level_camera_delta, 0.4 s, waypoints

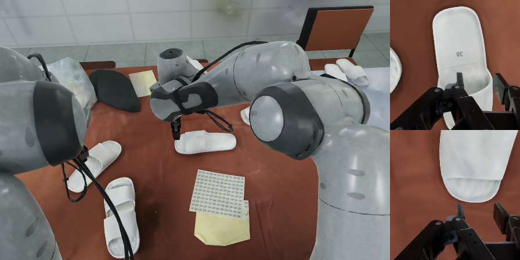R -69 782 671, 0 100 0, 8 0 -100, 42. L -396 781 562, 0 100 0, -77 0 63, 42. Camera 860, 0 75 66, 100 0 0

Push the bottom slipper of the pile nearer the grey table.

R513538502500500500501 L511502483500482500501
